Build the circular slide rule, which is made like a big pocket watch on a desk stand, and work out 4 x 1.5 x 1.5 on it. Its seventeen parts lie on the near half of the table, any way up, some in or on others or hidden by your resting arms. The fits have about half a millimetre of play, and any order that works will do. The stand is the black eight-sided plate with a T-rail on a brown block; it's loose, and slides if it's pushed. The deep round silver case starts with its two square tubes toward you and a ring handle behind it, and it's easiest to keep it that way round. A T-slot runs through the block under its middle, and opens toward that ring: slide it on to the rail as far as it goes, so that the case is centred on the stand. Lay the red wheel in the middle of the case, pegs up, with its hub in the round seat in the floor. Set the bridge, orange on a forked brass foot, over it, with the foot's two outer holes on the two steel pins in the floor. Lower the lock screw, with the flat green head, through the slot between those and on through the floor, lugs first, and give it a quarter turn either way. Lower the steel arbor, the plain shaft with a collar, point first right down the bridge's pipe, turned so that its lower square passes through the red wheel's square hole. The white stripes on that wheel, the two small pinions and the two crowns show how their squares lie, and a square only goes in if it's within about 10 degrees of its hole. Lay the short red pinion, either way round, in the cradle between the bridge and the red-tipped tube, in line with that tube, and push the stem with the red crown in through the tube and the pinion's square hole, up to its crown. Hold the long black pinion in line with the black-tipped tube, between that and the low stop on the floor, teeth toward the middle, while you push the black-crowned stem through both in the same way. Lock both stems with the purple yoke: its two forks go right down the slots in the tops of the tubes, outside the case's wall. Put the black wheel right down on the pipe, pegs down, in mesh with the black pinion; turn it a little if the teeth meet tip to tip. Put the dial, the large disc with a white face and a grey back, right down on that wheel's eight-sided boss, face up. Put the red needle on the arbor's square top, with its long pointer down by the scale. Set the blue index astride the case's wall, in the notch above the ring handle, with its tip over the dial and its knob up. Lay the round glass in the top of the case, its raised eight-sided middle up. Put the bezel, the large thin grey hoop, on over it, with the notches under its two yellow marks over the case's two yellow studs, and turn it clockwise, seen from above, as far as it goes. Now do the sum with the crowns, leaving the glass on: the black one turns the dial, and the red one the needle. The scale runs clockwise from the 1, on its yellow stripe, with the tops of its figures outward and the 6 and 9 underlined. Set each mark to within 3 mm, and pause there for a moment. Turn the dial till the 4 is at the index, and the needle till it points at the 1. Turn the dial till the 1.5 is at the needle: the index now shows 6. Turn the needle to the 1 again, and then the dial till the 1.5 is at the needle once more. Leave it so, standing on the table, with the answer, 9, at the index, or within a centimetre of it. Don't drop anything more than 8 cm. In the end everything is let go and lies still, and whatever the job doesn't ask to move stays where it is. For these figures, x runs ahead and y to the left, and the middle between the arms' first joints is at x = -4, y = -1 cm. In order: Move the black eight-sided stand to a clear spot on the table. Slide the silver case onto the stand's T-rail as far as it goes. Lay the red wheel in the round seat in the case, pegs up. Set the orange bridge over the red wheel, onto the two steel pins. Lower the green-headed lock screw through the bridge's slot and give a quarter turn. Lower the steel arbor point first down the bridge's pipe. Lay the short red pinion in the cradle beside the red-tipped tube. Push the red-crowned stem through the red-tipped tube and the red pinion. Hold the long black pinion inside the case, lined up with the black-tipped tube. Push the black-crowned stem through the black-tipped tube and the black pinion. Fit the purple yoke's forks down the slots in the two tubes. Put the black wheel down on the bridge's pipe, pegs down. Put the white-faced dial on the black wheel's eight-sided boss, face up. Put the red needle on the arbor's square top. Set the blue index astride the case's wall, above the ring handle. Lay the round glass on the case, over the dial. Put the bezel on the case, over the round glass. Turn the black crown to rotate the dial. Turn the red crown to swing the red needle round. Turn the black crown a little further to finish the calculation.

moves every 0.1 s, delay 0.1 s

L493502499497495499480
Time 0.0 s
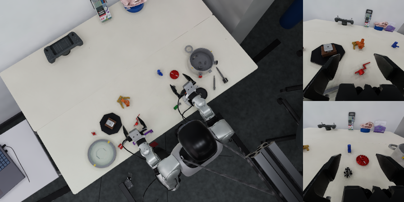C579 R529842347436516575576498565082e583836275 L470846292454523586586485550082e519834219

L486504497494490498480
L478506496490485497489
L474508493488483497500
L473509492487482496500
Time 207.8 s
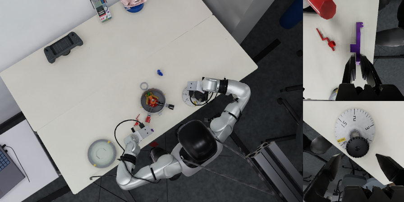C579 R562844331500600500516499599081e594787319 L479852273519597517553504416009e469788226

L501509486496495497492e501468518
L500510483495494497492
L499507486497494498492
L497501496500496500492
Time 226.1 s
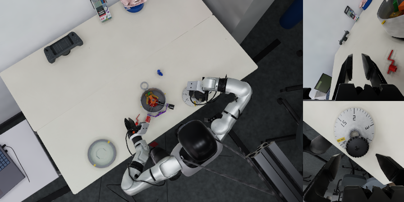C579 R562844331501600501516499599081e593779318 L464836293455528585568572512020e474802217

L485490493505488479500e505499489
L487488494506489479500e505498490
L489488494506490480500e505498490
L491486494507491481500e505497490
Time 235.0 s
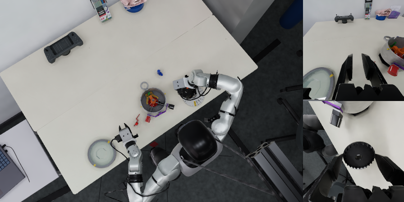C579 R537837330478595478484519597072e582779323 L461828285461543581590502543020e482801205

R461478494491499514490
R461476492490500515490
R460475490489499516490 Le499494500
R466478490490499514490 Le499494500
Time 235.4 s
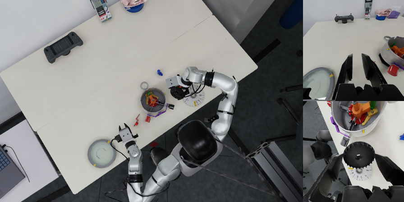C579 R526832327467589468481527594072e577780324 L461828285461543582591502542020e482801205

R467477490489500514490
R465474489487500516490
R470477491490500514490
R470475491489500515490 L504497504502505496518
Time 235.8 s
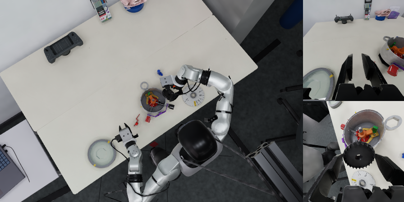C579 R515826323453576455476538589072e572781325 L461827285461543582591502542020e482800205

R468472489487500517490 L509493509504510492518
R474477490490500513490 L507492508504508493510
R476475492490501514490 L509490511505510492500
R474472491488501516490 L512488514507513490500
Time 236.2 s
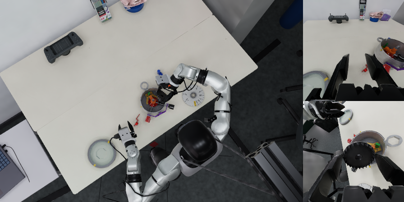C579 R507821320444563447472545585072e569784325 L464826288473542587594492533038e481799206

R470468490485502520490 L514486516508516488500
R471466491484502521490 L514486516508516487500
R474466494484503521490 L515487516507517487500
R476466495484504521490 L516488515507517486500
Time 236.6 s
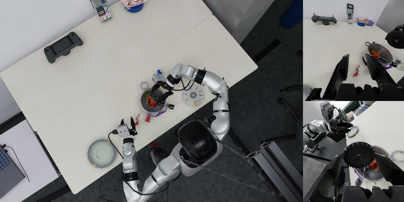C579 R498814317431540439464554576072e567788325 L469820294497535594596476512038e478798209

R481466498485504521490 L516489514506517486500
R483466499485505521490 L516491514506517485500
R486468502485505521490e499521498 L515491514506517485500
R488470503485506521490e500524497 L515491514506516485500
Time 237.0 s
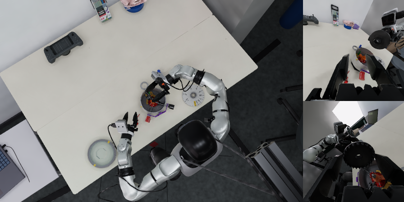C579 R493808317422513439458561568072e567794325 L475815300522524595591461488038e475799214

R492471506486507521490 L515493513505516485500
R495472508487507521490 L515493513505517485500
R499477507486507521490 L515491513505517486500
R502481507486507521490 L514491513505517486500
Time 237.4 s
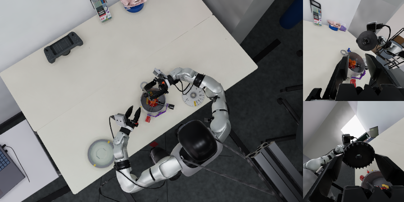C579 R491804320416487448452564561072e568803323 L481811305545509589578448466038e472803223

R507488508486508521490 L514491513505517487500
R510491507487508520490e507532486 L512492512505515488500
R508491505492506515490e504525488 L508495508503510492500
R506488504497504511490 L506497507501505496500
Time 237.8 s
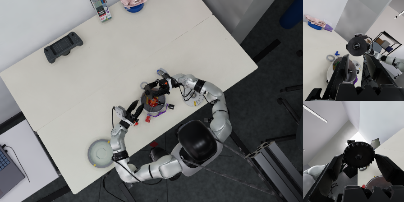C579 R493806322415464462448566554072e571812319 L485808310560496580562440450038e471807232

R505488503499503509490 L507496508501503499500
R504492501498502508490 L508495509e502507511
R504492499498501508490 L506496508501501500500e502507510
R503492499498501507490 L504494507
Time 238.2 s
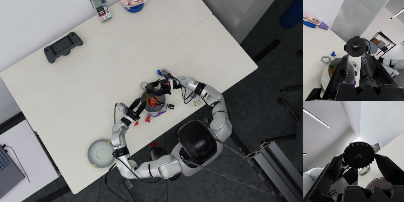C579 R495806324416458466446564555072e572816317 L488808313563494578559439448038e471809235

R503493500498501506490 L503493507501500500500
R503493500498501506490 L504493507
R503492500498501507490e498509494 L504494507
R503492500499500505490e497507495 L503495504
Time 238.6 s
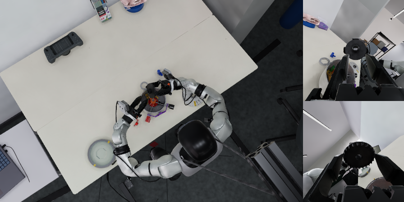C579 R495807324417454470445564554072e572818316 L489808315563494578559438448038e471810237

R501492499500499504490 L502495502
R501491499501499503490 L501495501
R500492498501499503490 L501494501
R501492497 L501494500
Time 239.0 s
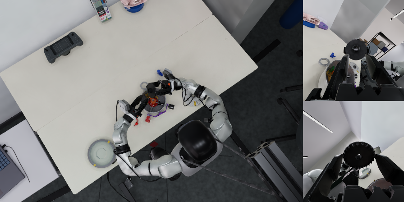C579 R496807325417452471445563554072e571820314 L490808315562495578559438448038e471810238

R501493497 L501494500
R500495498 L501495500
R500497500 L501496500
R500498500 L500498500
